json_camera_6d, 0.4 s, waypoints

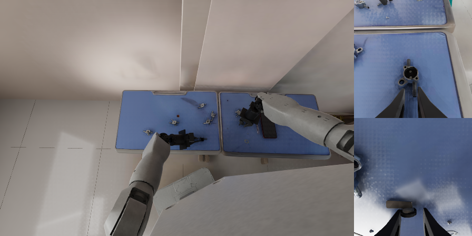R 380 37 1010, -14 55 82, 86 48 -18, 26. L 107 124 979, 88 7 46, 6 96 -26, 15. Base. Head -26 70. Camera 975, 0 -34 -94
{"right": {"position": [0.380, 0.037, 1.010], "rotation": [0.493, -0.682, 0.540, 0.859, 0.480, -0.178], "gripper": 0.026}, "left": {"position": [0.107, 0.124, 0.979], "rotation": [0.462, -0.254, -0.849, 0.060, 0.965, -0.256], "gripper": 0.015}, "base": [0.000, 0.000, 0.000], "head": [-0.454, 1.226]}

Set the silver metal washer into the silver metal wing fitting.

{"right": {"position": [0.379, 0.037, 1.010], "rotation": [0.492, -0.681, 0.543, 0.860, 0.479, -0.178], "gripper": 0.008}, "left": {"position": [0.108, 0.126, 0.980], "rotation": [0.462, -0.256, -0.849, 0.059, 0.964, -0.259], "gripper": 0.015}, "base": [0.000, 0.000, -0.001], "head": [-0.454, 1.226]}
